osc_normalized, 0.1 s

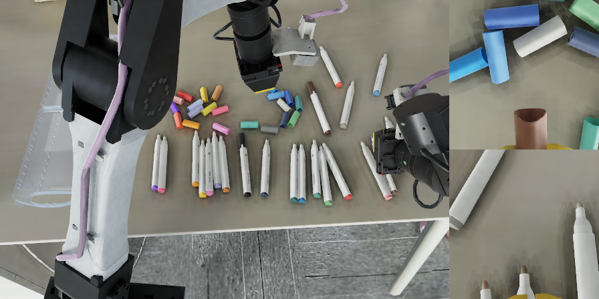R 302 -112 46, 73 13 -67, 19 -98 1, 3. L 393 104 76, 6 -16 -98, -98 -21 -2, 10. Camera -79 110 606, 52 8 -85, 8 -100 -4

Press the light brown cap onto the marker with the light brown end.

[-0.015, -0.005, -0.024, -0.004, 0.004, 0.000, 0.93, -0.025, -0.017, 0.009, 0.006, -0.098, -0.142, 1.00]
